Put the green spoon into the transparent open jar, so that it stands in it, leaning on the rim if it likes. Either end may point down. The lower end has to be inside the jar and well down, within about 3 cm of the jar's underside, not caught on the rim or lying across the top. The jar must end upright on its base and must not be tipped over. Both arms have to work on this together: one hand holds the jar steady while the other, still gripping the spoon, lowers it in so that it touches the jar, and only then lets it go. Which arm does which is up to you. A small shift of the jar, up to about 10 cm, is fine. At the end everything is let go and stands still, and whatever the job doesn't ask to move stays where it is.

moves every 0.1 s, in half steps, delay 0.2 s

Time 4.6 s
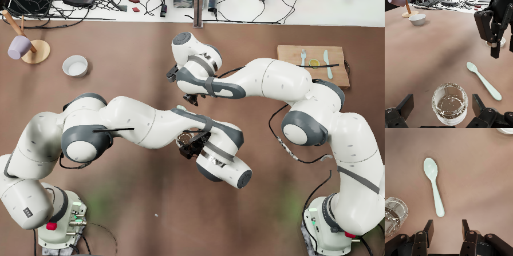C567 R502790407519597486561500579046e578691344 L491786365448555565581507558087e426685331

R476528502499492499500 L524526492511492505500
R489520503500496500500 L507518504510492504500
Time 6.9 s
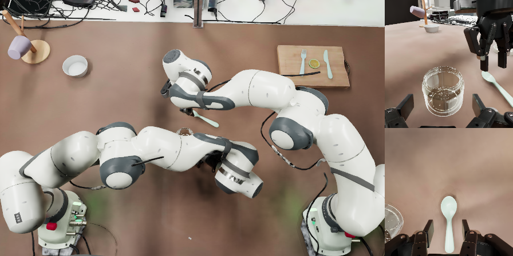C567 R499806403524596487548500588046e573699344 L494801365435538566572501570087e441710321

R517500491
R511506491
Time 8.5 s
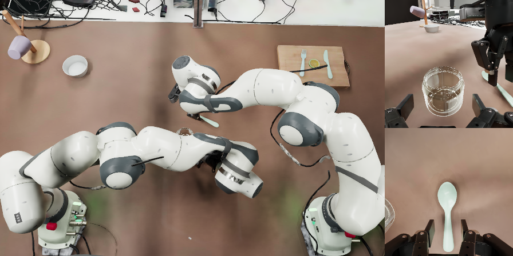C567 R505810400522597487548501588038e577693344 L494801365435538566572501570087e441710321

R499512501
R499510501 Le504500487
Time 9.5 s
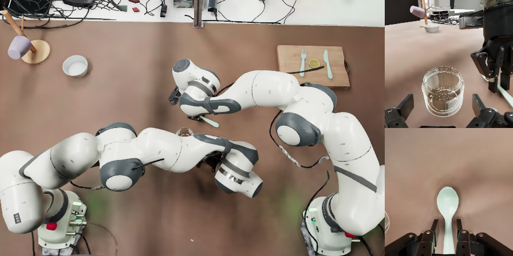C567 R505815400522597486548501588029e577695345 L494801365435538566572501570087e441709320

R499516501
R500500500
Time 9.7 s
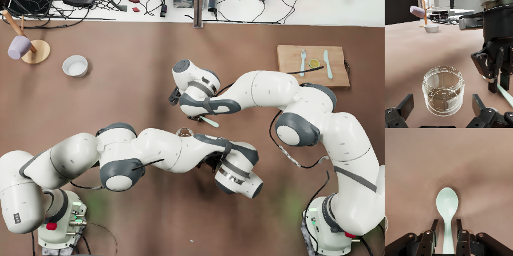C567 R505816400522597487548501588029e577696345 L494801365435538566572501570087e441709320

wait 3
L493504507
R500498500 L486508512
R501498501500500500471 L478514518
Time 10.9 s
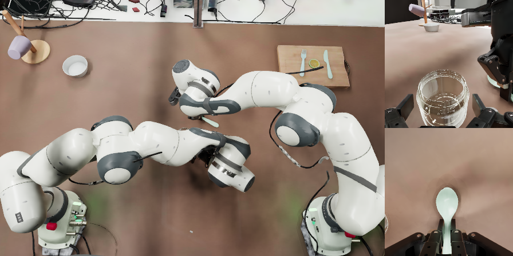C567 R505815400522597487548501588012e577695345 L487805372435538566571501570087e438706324

R491448486498490511490 L490506507
R494466489497494509490 L496502502
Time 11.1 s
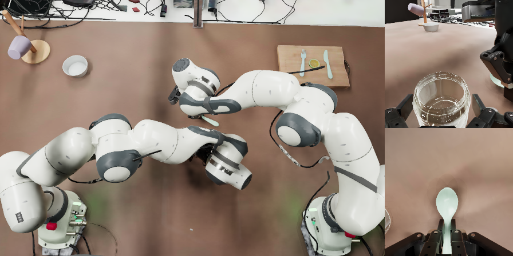C567 R505812400522597487547501588012e577693344 L485806374435538566571501570087e438705325

R495476487497492509490 L497502503
R487482485496486513490
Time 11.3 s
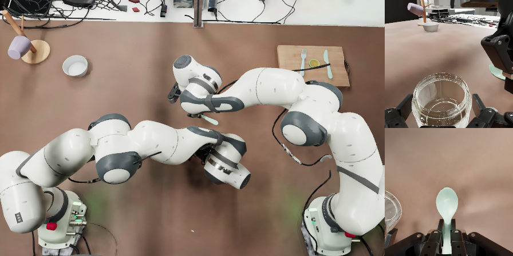C567 R504807399518597487544503590012e579689344 L484806374435538566572501570087e438704324

R487472485498488514490
R493472488498490511490
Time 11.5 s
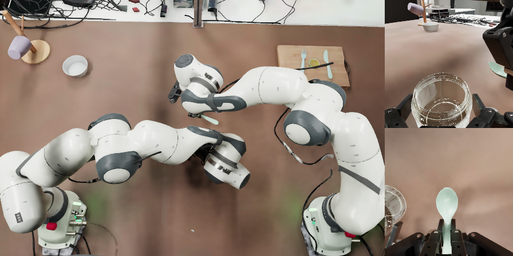C567 R503805398516598487540505591012e581687343 L484806374435538566571501570087e438704324

R491484489497492509490 Le504498487
R491492489499494507490 Le505498486
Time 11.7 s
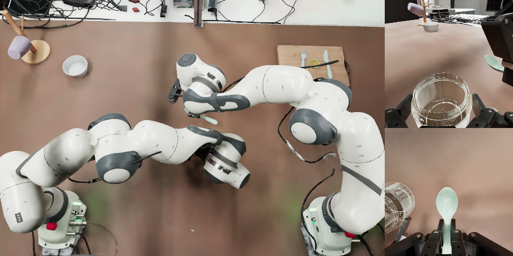C567 R502802396512598487536508593012e583684342 L484806375435538566571501570087e438704324

R494490492500496506490
R494486492499496507490
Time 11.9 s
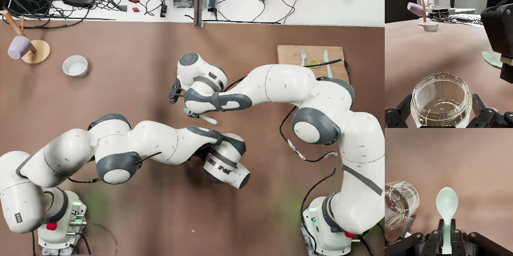C567 R501801395509599487533509594012e584682342 L484806375435538566572501570087e438703324

R494488492497494506490
R494488492497494506490
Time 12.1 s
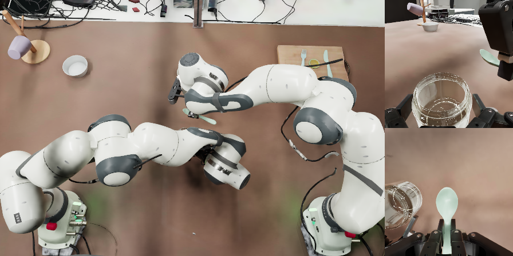C567 R500799395508599487532510594012e584681342 L484806374435538566572501570087e438703323

R496494496
hold
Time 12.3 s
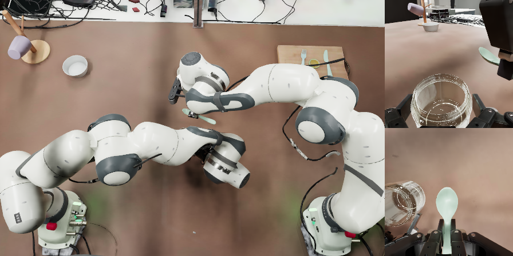C567 R499798394506599487529511595012e585680341 L484806375435538566571501570087e438703323

hold
hold
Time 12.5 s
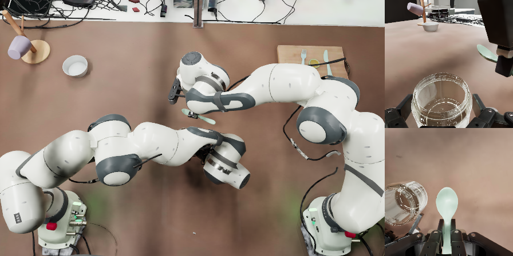C567 R499798393505599487528511595012e586680341 L484806374435538566572501570087e438703323

hold
hold
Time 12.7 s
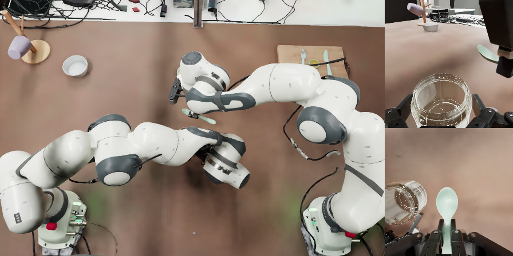C567 R499798394505599487528511595012e586680341 L484806375435538566572501570087e438703323

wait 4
R496490493500494506490 L500500500501500501460
R491480486499488513490 L500500500501500501460
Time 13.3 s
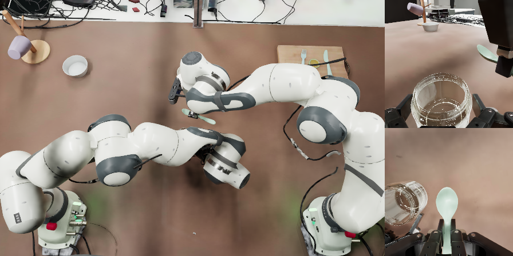C567 R499798393505599486528512595012e586680342 L484806375435538566572501570087e438703322

R489472479498484517490 L500500500501500501460
R491472478498482517490 L499500499500500500460
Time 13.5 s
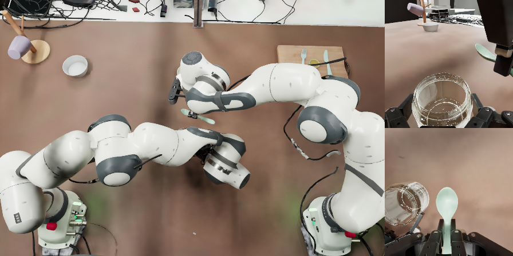C567 R498797393503599486525513596012e587679341 L484806375435538566572501570083e438703322

R484472474498480520490 L499500499500500500460
R479470470498478523490
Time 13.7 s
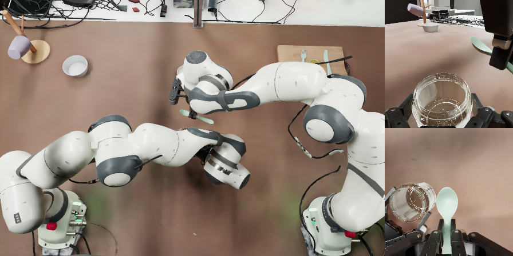C567 R497794391497599485518515597012e589676341 L484806375435537566572501570083e438703322

R478464465495476526490
R476464464495476526490 Le502496486
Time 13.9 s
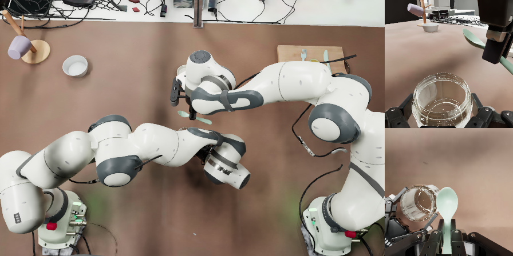C567 R494791388491598484509517598012e592674340 L484806375435537566572501570083e438703322

R472464463497476527490 Le504496484
R470466459497474527490
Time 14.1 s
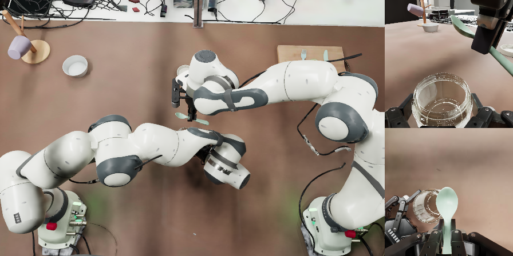C567 R491787385483597481498519598012e595671340 L484806375435537566572500570083e438703322

R470466459497474527490
R472468463497474527490
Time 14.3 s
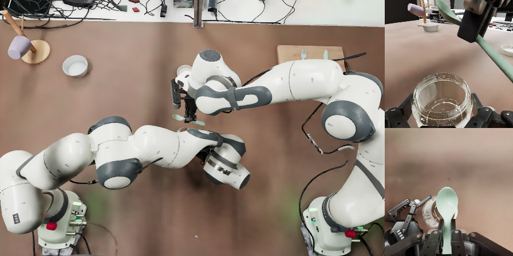C567 R488783381475595478487519597012e597670339 L484806374435537566572501570083e439703321

R475472465497474527490
R475474463495474526490
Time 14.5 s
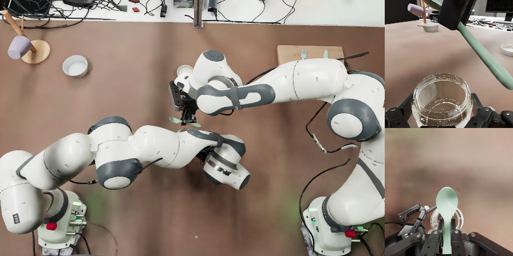C567 R484779377468591475476518595012e600669340 L484806374435537566572501570083e439703321

R478478468495476526490
R479480470497476527490 Le504498484
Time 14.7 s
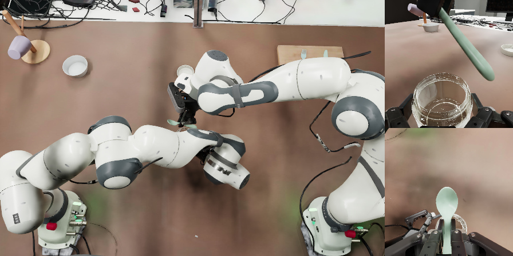C567 R482776373462588470465516592012e602669341 L484806374435537566572501570083e439703321

R485486472497474527490 Le504498484
R488490472495474526490
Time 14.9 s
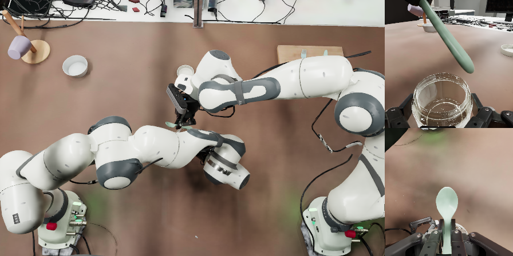C567 R479774370457584465455514588012e604670343 L484806374435537566572501570083e439703320

R492500476495474526490
R495504479495474526490
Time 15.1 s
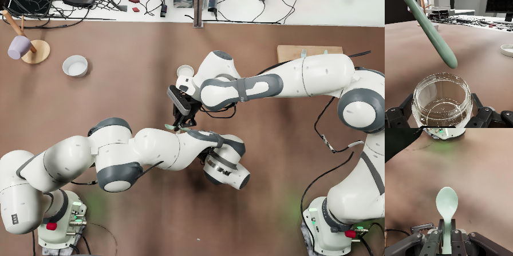C567 R477772368453579460446509583012e607671346 L484806374435537566572500570083e439702319

R504532490496480521490
R511554500498484514490
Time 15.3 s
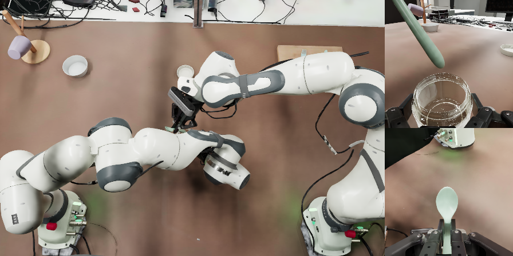C567 R476772365450574455437505578012e609675350 L484806374435537566572501570083e439702319

R516570507499492507490
R513564509 Le504498484
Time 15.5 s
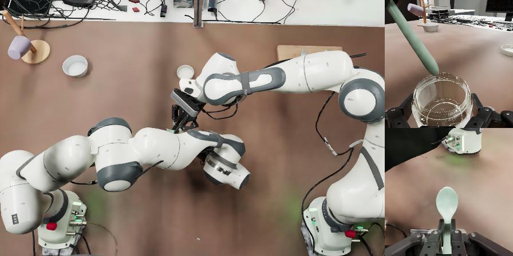C567 R477776365448569450432501573012e611679354 L484806374435537566572501570083e439702319

R507540507 Le504498484
R504534504
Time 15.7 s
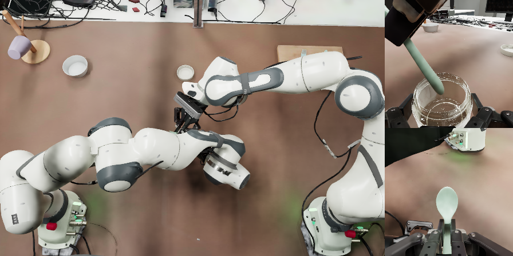C567 R479783366447567448430500572012e611684357 L484806374435537566572500570083e439702318

R503532506
R506538505
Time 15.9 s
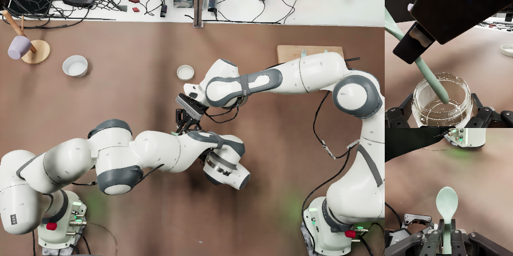C567 R480787367447567448430500572012e611686359 L484806374435537566572500570083e439702317

R503524503
R501516501
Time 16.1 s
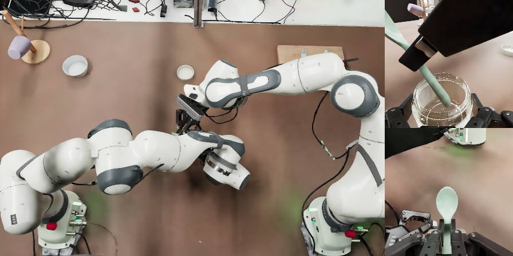C567 R480790367447568449430500572012e611687359 L484806374435537566572501570083e439702317

R501514501
R504520501 Le504500484
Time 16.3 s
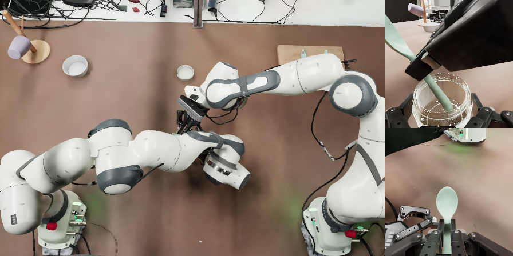C567 R480792368447567449430500572012e611689360 L484806374435537566572501570083e439702317

R504520501 Le504498484
R503514500
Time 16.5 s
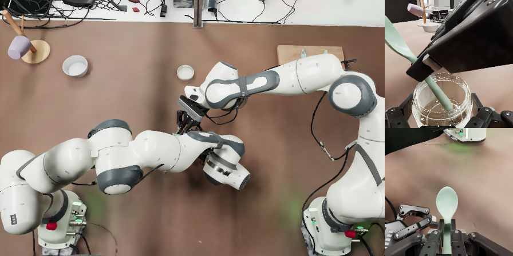C567 R481793368447568449430500572012e610689360 L484806374435537566572500570083e439702316

R501514501
R501516501
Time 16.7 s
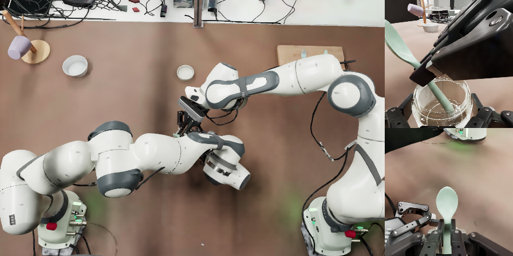C567 R481795368447567449430500572012e610690361 L484806374435537566572500570083e440702315

R501518501
R504516501
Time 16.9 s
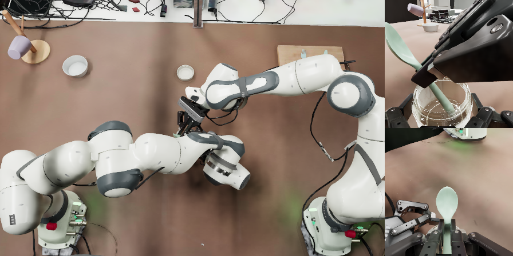C567 R481795368447567449430500572012e610691361 L484806374435537566572501570083e440702315

R506514503
R506514503
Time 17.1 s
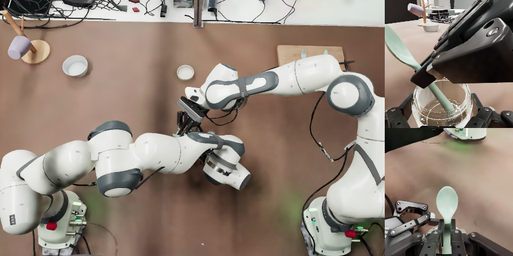C567 R481795368447567448430500572012e610691361 L484806374435537566572501570083e440702315

R506514503
R506514503
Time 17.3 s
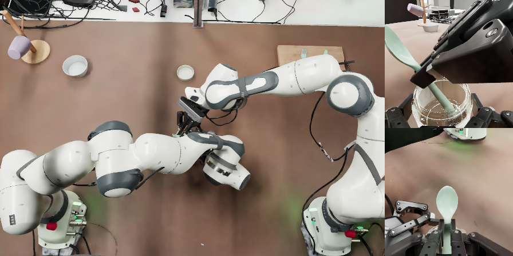C567 R481796368447567448430500572012e610691361 L484806374435537566572501570083e440702315

R506514503
R506514503
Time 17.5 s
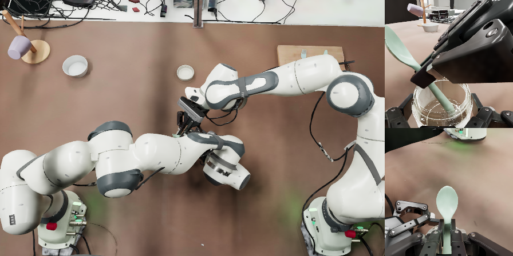C567 R481796368447567448430500572012e610691361 L484806374435537566572501570083e440702315

R507514501
R503504500501500499521
R499494499500500500521
R499496499500500500521
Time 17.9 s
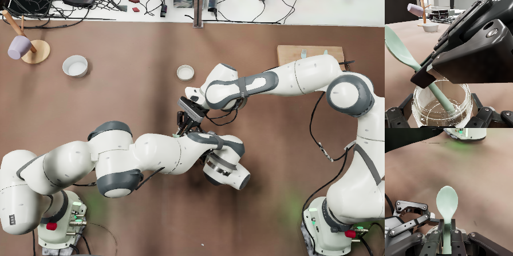C567 R481796368447567448430500572012e610691361 L484806374435537566572501570083e440702315

R500496497500500500511 L504500496
R511490505 L504500496500500500514
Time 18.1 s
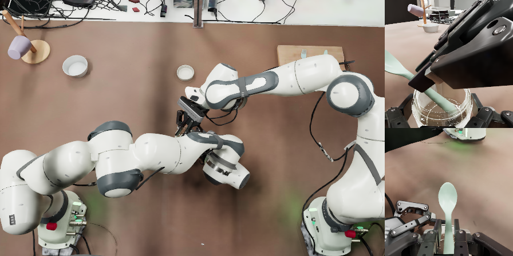C567 R480795368446567449430500572026e610691361 L484806375435537566572500570083e440702315

R519480512 L501500499500500500505
R532458522 L512496490500500500505
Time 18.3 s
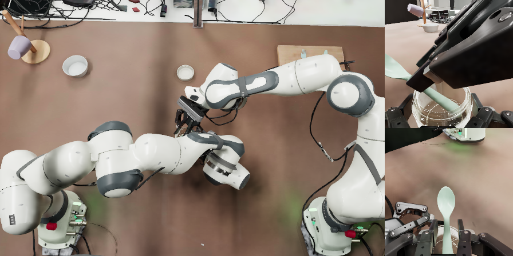C567 R480795369446567449431499572033e611691361 L484806374435537566572500570083e440702315

R536448523 L525490477
R524466512 L521492478
